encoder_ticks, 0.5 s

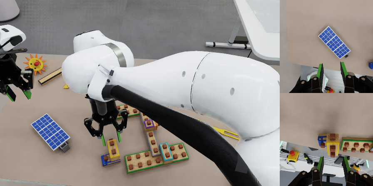R joints 41 33 15 -78 7 84 33, 319 91 106, -46 -18 -87, 37 -93 0, 47. L joints 11 -36 -13 -138 -8 105 -12, 377 368 238, 1 0 -100, 26 -96 0, 42. Camera 7 -29 738, 63 5 -77, 8 -100 0
2514,2426,2216,1165,2127,3008,2425,47,2171,1641,1899,482,1955,3240,1916,42

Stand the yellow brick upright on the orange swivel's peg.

2517,2406,2217,1079,2133,3074,2421,48,2171,1641,1899,482,1955,3240,1916,43
